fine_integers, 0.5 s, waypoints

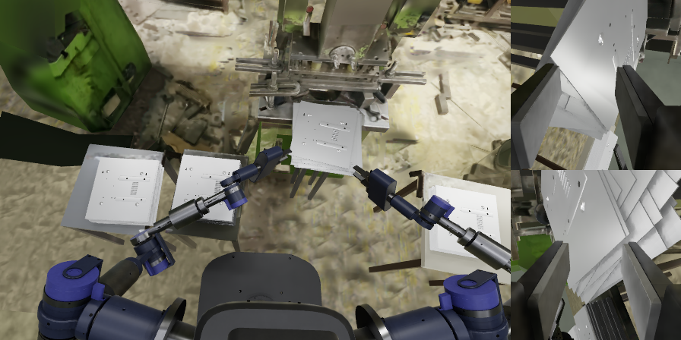R 521 -359 220, 74 51 -44, -37 -24 -90, 30. L 585 -78 221, 56 -70 -45, 30 -33 90, 31. Camera 71 50 1347, 36 0 -93, 3 -100 2
52145,-35922,22019,-18375,9797,-5888,2981,58501,-7834,22138,19326,7020,4043,3069

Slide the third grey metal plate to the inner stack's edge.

50449,-36127,27420,-18142,9387,-6156,3024,58098,-7322,27462,18909,6810,4191,2917
